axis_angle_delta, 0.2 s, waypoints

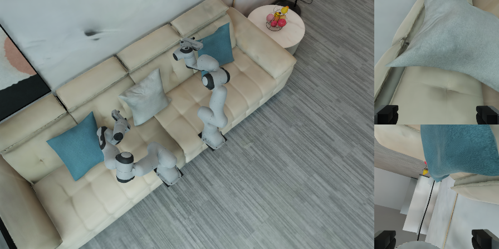R 607 -605 880, 15 -98 -9, 95 17 -28, 76. L 501 288 702, 74 -49 -47, -61 -17 -78, 78. Camera -700 583 2792, 34 -28 -90, -64 -77 0

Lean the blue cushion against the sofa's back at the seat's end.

right position: -1.7 0.8 0.1; rotation: -0.15 -0.84 0.52 2.8; gripper: 7.8
left position: 0.0 0.0 0.0
